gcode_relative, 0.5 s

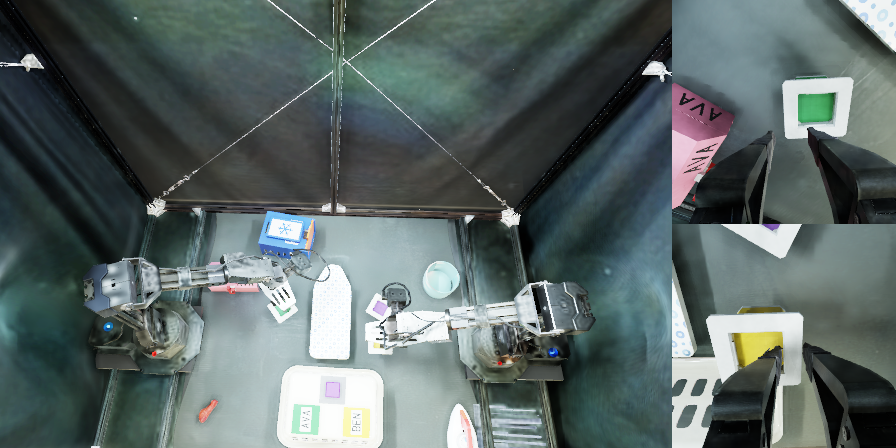R -12 -162 96, 3 1 -100, -1 -100 -1, 14. L 108 159 94, 3 -3 -100, -79 -62 0, 25. Camera -220 6 1255, 43 -1 -90, 2 -100 2

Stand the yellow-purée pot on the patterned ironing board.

T1 G91 G1 X8.0 Y61.7 Z6.1 A-0.8 B0.0 C0.0 S0.0
T2 G91 G1 X0.0 Y0.0 Z0.0 A0.0 B0.0 C0.0 S23.6
